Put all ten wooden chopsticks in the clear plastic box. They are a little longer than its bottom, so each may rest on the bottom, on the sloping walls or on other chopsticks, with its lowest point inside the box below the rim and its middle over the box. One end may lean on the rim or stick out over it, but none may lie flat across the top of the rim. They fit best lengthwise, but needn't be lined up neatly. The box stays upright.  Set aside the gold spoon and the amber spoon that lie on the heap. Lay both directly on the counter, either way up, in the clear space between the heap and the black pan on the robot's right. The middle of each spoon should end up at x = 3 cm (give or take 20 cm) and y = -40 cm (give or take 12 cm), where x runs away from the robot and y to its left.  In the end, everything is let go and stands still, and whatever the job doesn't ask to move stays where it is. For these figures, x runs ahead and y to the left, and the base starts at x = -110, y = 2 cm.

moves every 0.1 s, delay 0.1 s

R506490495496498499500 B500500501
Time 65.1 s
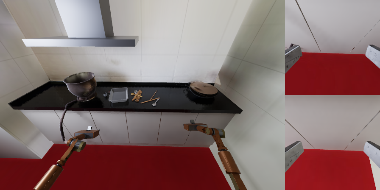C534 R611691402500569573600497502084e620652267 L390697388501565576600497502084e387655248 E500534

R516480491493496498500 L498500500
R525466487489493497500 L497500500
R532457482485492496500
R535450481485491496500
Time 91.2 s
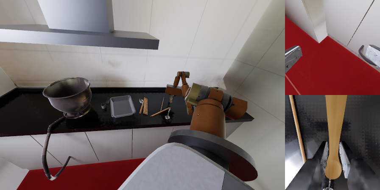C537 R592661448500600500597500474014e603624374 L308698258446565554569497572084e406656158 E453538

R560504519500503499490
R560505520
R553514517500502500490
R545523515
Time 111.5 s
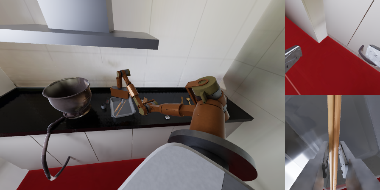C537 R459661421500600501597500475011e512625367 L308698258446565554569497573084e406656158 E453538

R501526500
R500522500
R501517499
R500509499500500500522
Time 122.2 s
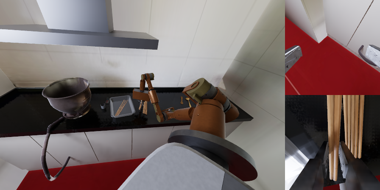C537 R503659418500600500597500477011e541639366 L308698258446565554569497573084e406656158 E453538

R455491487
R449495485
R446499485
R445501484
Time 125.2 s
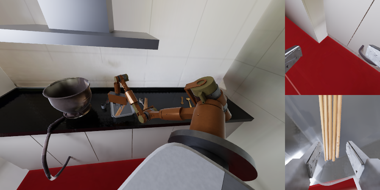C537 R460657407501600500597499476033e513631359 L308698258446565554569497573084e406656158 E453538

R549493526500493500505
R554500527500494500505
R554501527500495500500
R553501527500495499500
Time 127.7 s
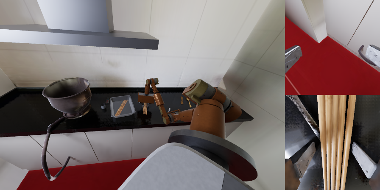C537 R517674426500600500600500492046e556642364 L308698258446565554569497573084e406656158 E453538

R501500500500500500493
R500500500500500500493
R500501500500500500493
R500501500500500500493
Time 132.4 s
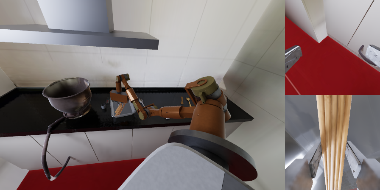C537 R457667416501600501597500476029e511629361 L308698258446565554569497573084e406656158 E453538

R501509499500499500522
R500503499500499500522
R500501500499500500506
hold
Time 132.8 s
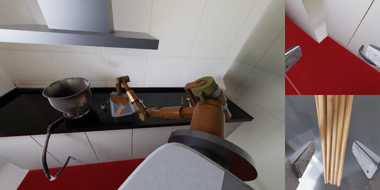C537 R458670415501600500597500476051e512630360 L308698258446565554569497573084e406656158 E453538

hold
hold
hold
hold
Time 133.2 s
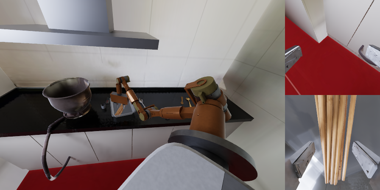C537 R458670415501600500597499476051e512630360 L308698258446565554569497573084e406656158 E453538

R500491499
R500482499
R499469501
R499460501
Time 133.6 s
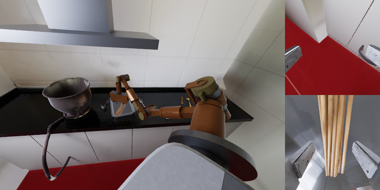C537 R457662414500600499597499476051e510627362 L308698258446565554569497573084e406656158 E453538

R499456501
R499456501
R499464501
R499473500
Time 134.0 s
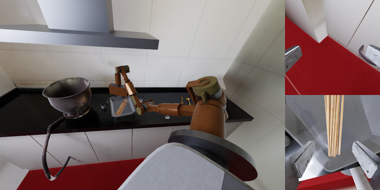C537 R457644415500600499597500476051e506621366 L308698258446565554569497573084e406656158 E453538

R500487500
R500497501
hold
hold
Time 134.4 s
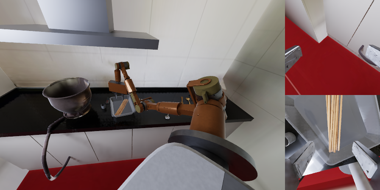C537 R457641415500600499597500476051e504619368 L308698258446565554569497573084e406656158 E453538

hold
hold
hold
hold
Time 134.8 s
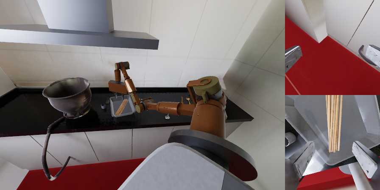C537 R457641415500600499597500476051e504619368 L308698258446565554569497573084e406656158 E453538

hold
hold
hold
hold
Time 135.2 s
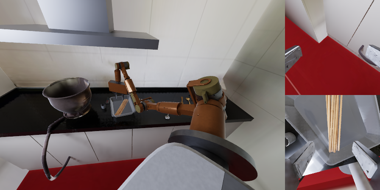C537 R457641415500600499597500476051e504619368 L308698258446565554569497573084e406656158 E453538

hold
hold
hold
hold
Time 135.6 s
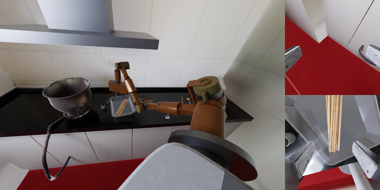C537 R457641415500600499597500476051e504619368 L308698258446565554569497573084e406656158 E453538

done
